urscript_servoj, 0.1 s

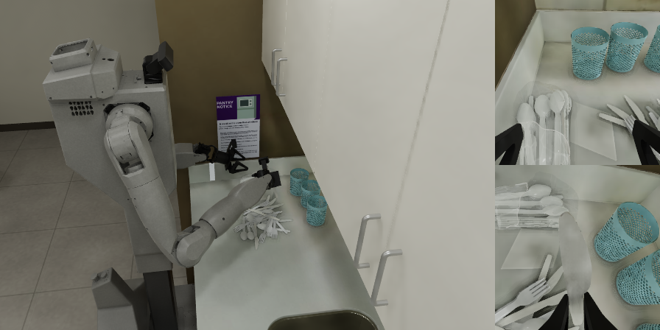R joints -18 -23 39 100 12 -28 46, 549 72 172, 34 72 -61, 94 -18 30, 12. L joints -30 3 2 -125 3 27 1, 449 233 171, 93 -2 -37, -2 -100 1, 89. Camera 201 -1470 1340, 13 82 -56, 99 -15 0
servoj([-0.3157, -0.3929, 0.6883, 1.7484, 0.2174, -0.4859, 0.8043]) # right
rq_move(221) # right
servoj([-0.5284, 0.0459, 0.0357, -2.1851, 0.0602, 0.4670, 0.0114]) # left
rq_move(1) # left

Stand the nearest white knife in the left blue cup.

servoj([-0.3752, -0.2907, 0.6807, 1.6781, 0.2067, -0.6163, 0.8036]) # right
rq_move(238) # right
servoj([-0.5251, 0.0470, 0.0380, -2.1880, 0.0618, 0.4732, 0.0126]) # left
rq_move(2) # left
